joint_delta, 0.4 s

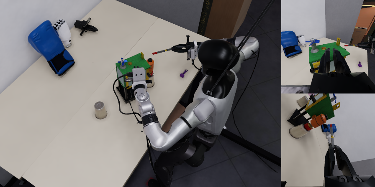R joints 30 -78 -11 -24 1 -24 -10, 272 -188 186, 84 54 -8, 29 -32 90, 8. L joints -44 74 -30 -24 -81 11 -8, 335 60 255, 63 -78 -5, -78 -63 1, 8. Camera -96 729 1237, 29 -48 -83, -85 -52 0

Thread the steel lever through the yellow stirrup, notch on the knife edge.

R437412422351408694494492 L530470486492548452514492
